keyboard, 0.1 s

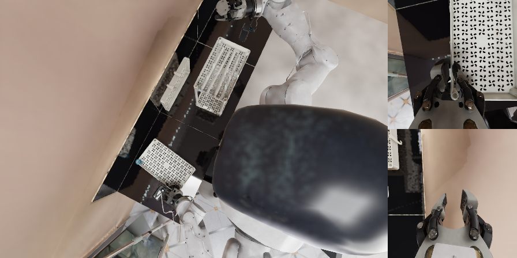R 98 662 592, -97 -1 -23, 0 -100 1, 34. L -144 1002 -145, -57 71 41, 59 0 81, 4. Camera 1062, 0 99 16, 100 0 0

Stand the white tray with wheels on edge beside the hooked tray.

L> d1 r9 x4
